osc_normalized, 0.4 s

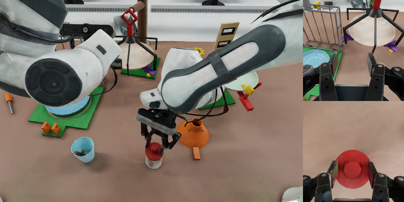R 181 -31 106, -37 20 -90, 50 87 -1, 48. L 354 135 341, 84 1 -55, 1 -100 0, 50. Camera -134 6 728, 65 -4 -76, -2 -100 3

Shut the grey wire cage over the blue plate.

[0.090, -0.047, 0.219, 0.000, 0.000, 0.000, -0.12, 0.379, -0.019, 0.232, 0.098, 0.204, -0.031, -0.31]
